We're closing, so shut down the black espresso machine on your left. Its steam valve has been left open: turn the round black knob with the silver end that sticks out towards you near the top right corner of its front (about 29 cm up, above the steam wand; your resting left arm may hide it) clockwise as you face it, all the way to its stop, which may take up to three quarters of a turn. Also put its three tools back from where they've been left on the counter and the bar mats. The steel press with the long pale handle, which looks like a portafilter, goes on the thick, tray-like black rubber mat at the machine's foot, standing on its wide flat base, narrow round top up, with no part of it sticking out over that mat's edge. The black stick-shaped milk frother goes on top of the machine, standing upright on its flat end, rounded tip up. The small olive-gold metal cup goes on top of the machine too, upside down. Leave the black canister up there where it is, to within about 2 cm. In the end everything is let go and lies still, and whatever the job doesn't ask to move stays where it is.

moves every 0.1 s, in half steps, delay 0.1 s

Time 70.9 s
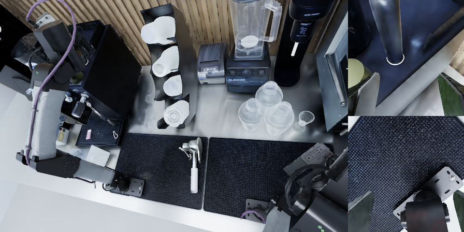C560 R549647263541583537557508418087 L384594372448523583585499553065

L587582368478530493500
L581590367476532494500
L575596367476532495500
L571598369478534495500
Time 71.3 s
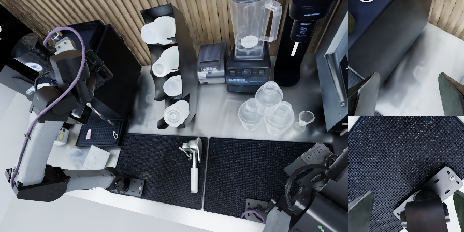C560 R549647263541583537557508418087 L401606351471534589595499532065

L570602372478536493495
L569604376478536493495
L569604378477538491492
L573606377477540489495
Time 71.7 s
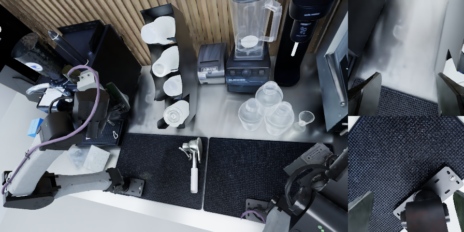C560 R549647263541583537557508418087 L416622330496545589600497506059

L571606376476538487492
L570602374476536487495
L567602377476530485491
L565604379475524483494
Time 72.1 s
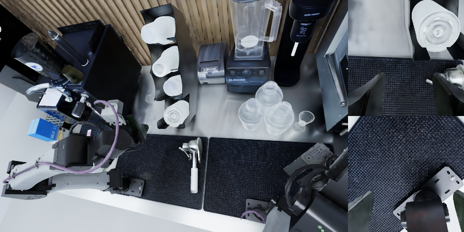C560 R549647263541583537557508418087 L431642306524556579597490478048

L566608383476516479500
L575606385475510473500
L584612389476500469500
L589614392475492463500
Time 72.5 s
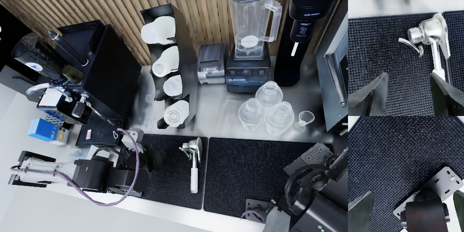C560 R549647263541583537557508418087 L440658289536562570593480470047

L581608400474488461500
L570600407474486459500
L552576428478486462500
L540558443482486469500
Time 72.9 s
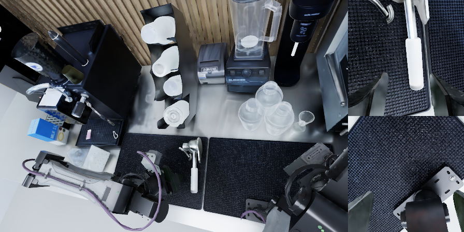C560 R549647263541583537557508418087 L450675274544564563589463475047

L527530469488488478500
L515514486495492487500
L506506499499494494500
L497508503
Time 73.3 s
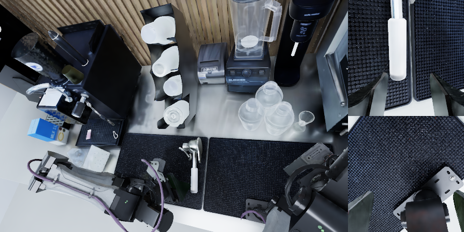C560 R549647263541583537557508418087 L454678269548563560586452482047

L495508503
L493510504505498505500
L493510504505500505500
L493508504505500505500
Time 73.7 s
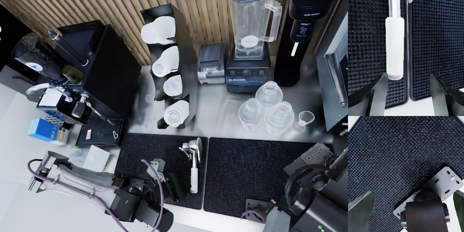C560 R549647263541583537557508418087 L454679269548563560586451483047

L495504505505500503500
L497500505
L497500505
L497498505
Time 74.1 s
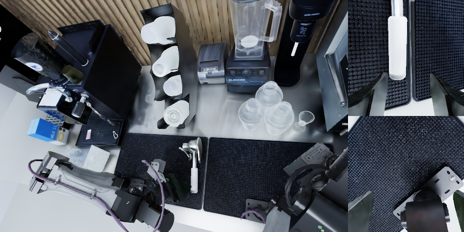C560 R549647263541583537557508418087 L454679269548563561586452483047

L497498505
L497500503
hold
hold
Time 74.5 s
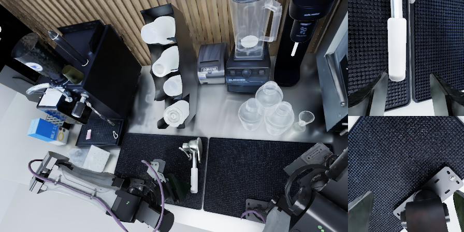C560 R549647263541583537557508418087 L454679269548563561586452482047

hold
hold
hold
hold
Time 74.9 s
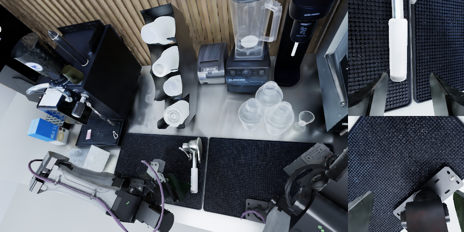C560 R549647263541583537557508418087 L453679270548563562586452482047

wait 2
L510518514504498499500
L520538530508498498500
L528550538508498498500
L539544540502498493500
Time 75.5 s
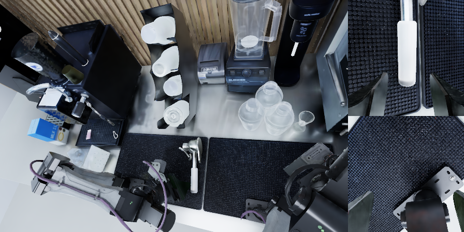C560 R549647263541583537557508418087 L452686273544562565588458481047

L543518525499500488500
L545512516499502486500
L542514512497504488500
L537518518498502490500
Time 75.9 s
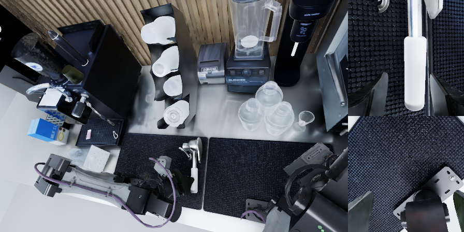C560 R549647263541583537557508418087 L455691277545561566588457480047

L532514515496502493500
L533510508496502491500
L532508505494502491500
L529510507494502493500
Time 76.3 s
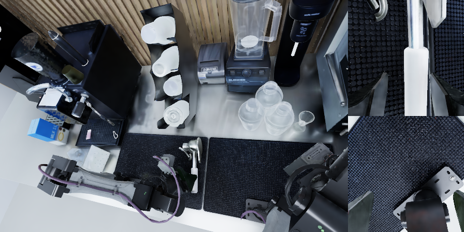C560 R549647263541583537557508418087 L457694280545559567588456480047

L527510508494502493500
L526510506492502494500
L526510504492502494500
L523506503492502494500
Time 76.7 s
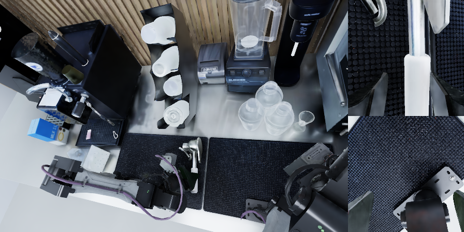C560 R549647263541583537557508418087 L458696281545559567588456480047

L520502499492504494500
L518500498492502494500
L518500498492502494500
L518500498492502494464
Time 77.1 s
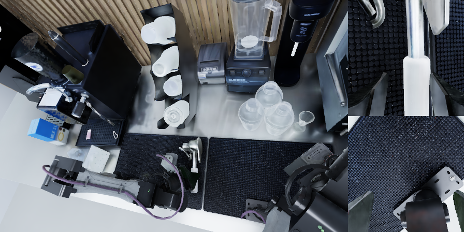C560 R549647263541583537557508418087 L458696281545559567588457479047

L518500498492500494464
L512502499493500496478
L502506501496500501485
L502506501496500501485
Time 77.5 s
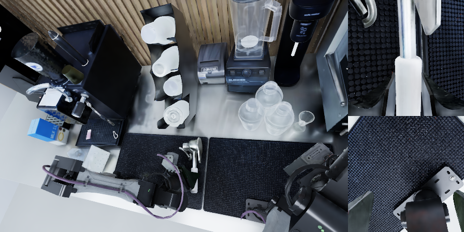C560 R549647263541583537557508418087 L460695281547559566586453480027

L502506501496500501485
L502506501
L502506501
L502506501
L502506501
L502506501
L502506501
L502506501
L502506501
L502506501
L502506501
L502506501
L502506501
L502506501
L498486499497504503490
L495466497497508505490
L484462492498526519490
L474460488501542529490
L468458485507556537490
L466458488512564540490
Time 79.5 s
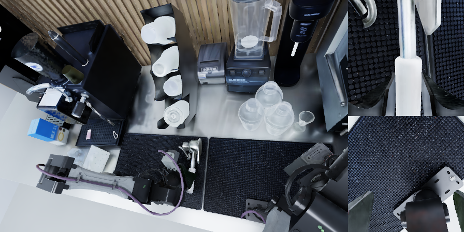C560 R549647263541583537557508418087 L456693280548567557588465468027

L469458493516570539490
L472458496520572538490
L480458501523574536490
L484458502527576535490
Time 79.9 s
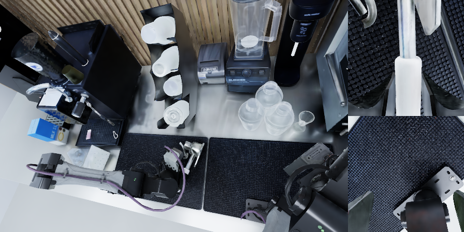C560 R549647263541583537557508418087 L450691281547575547579488439027

L493456504528576530490
L497456503529578528490
L505456505531578525490
L512454505532580521490
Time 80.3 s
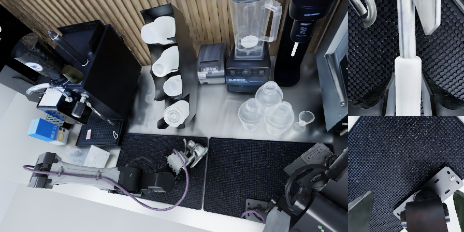C560 R549647263541583537557508418087 L445690284546578543555513417027

L520456507533580517490
L527456508534582512490
L537458507536582506490
L544462510537584499490
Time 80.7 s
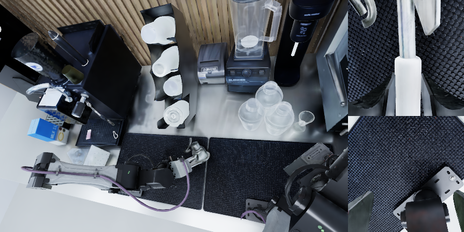C560 R549647263541583537557508418087 L442689289546578542520536409027

L555464507537584493490
L567466506536586489490
L579468503537586483490
L590470499536588477490
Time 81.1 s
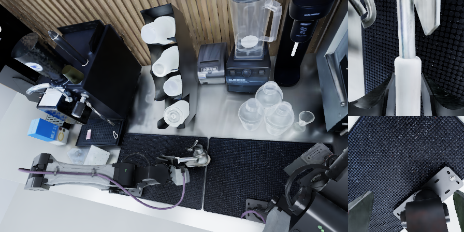C560 R549647263541583537557508418087 L442689295553574541486555418027

L601470492534592469490
L610470486533596465490
L616470478532600461490
L620470471533600457490
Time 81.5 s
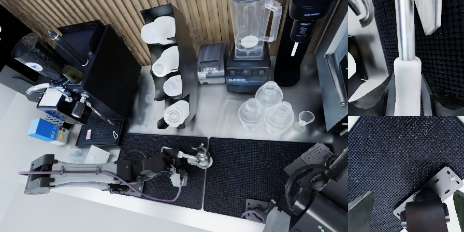C560 R549647263541583537557508418087 L448692303567565535463571440027

L621470462530600456490
L619468455530600454490
L604462446525590457490
L588458439519580460490
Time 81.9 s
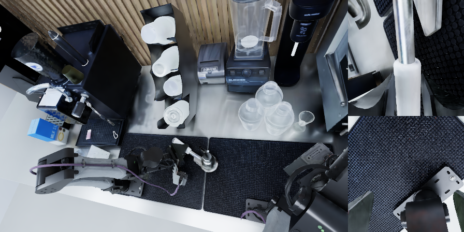C560 R549647263541583537557508418087 L456695306580555523456581461027

L569456436512564466490
L555456439505550472490
L544456446501540477490
L541458449497532478490
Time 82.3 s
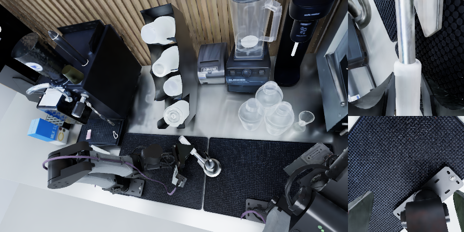C560 R549647263541583537557508418087 L460695304586550513455585474027

L539460456495528481490
L536460462495524481490
L533460467497520480490
L531460476500514482490
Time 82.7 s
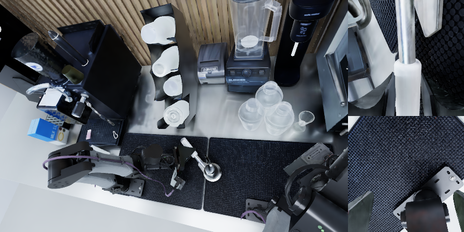C560 R549647263541583537557508418087 L462695299587549504453585475027

L526460489502508481490
L520460507504500483490
L518460516504496485490
L514466517505494486490
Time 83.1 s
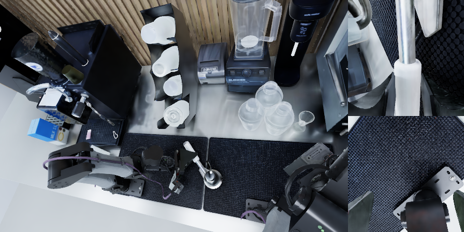C560 R549647263541583537557508418087 L463694296588547498454586477027

L514470515503494489490
L512474514504494491490
L509480512502494493490
L507484511503496495490
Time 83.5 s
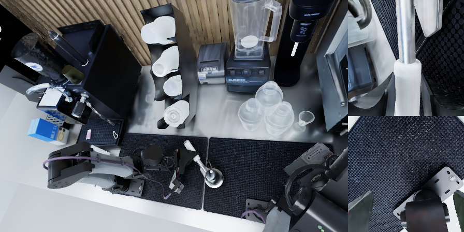C560 R549647263541583537557508418087 L464692296590544498457587477027

L506486509503496495490
L504488507
L503492505
L503494503
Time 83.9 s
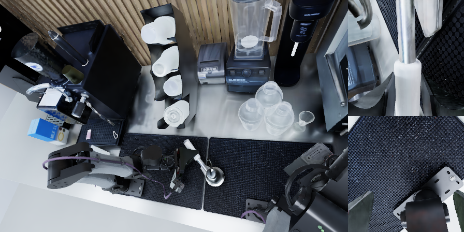C560 R549647263541583537557508418087 L465691297591543500459588478027

hold
hold
hold
hold
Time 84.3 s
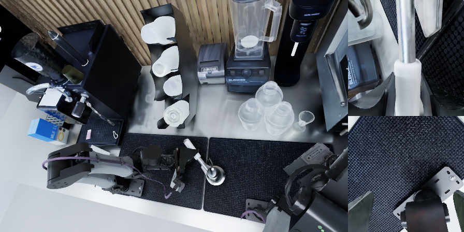C560 R549647263541583537557508418087 L465690298591542501459589478027

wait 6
L498510500495500505490
L498516499494500510490
L498520499493500512490
L496528499491500515490
L493528498491500513490
L491526496492500510490
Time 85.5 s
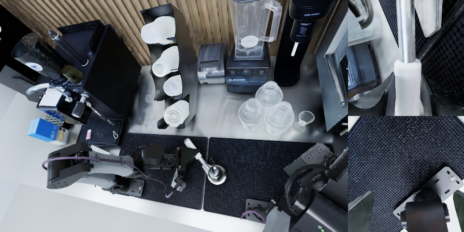C560 R549647263541583537557508418087 L466690298590544500458587476027

L491524496494502510490
L491524496494502510490
L491522496494502510520
L491522496494502510520
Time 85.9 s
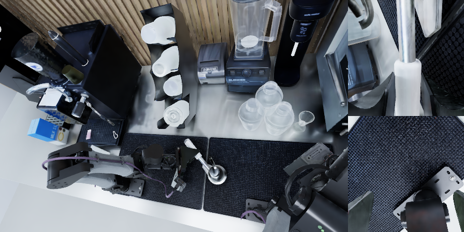C560 R549647263541583537557508418087 L466690298590544500458587475030

L491522496496502509516
L484530492497502511500
L484530492497502513500
L484530492497502511500
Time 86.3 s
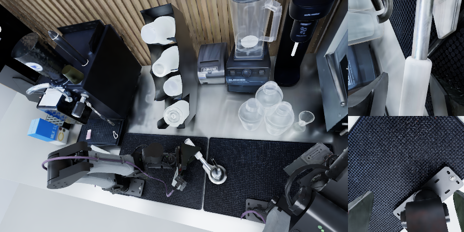C560 R549647263541583537557508418087 L467690298590543500459587474046

L461514493497502511500
L437492495498502509500
L427474487494496508500
L429468480489492507500
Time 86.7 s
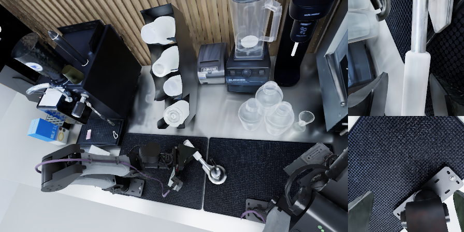C560 R549647263541583537557508418087 L462684298591541499460588474046

L455496443465480509500
L468540409438468517500
L483560397418452518500
L487548421409432514500
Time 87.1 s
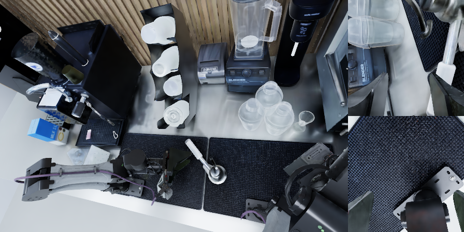C560 R549647263541583537557508418087 L462674282594533493467584457046

L495528462410410503515
L509508485416398494515
L519504502422390486516
L521500511427388479507
